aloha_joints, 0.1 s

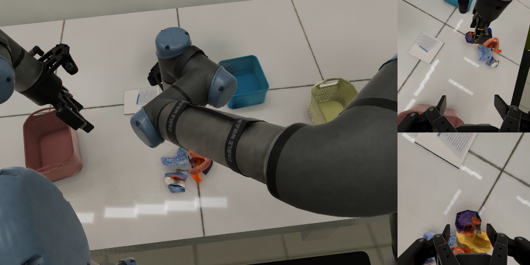R joints -43 -119 -93 -58 90 11, 533 78 58, -1 0 -100, 59 -81 0, 70. L joints -61 -88 -112 -82 70 86, 460 303 192, 0 -39 -92, -82 -53 22, 88. Camera 8 -11 855, 53 5 -85, 3 -100 -4
[-1.057, -1.541, -1.947, -1.429, 1.229, 1.500, 1.00, -0.748, -2.085, -1.618, -1.016, 1.575, 0.187, 0.80]

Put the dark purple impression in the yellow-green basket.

[-1.057, -1.541, -1.947, -1.429, 1.229, 1.500, 1.00, -0.750, -2.127, -1.637, -0.952, 1.575, 0.184, 0.81]
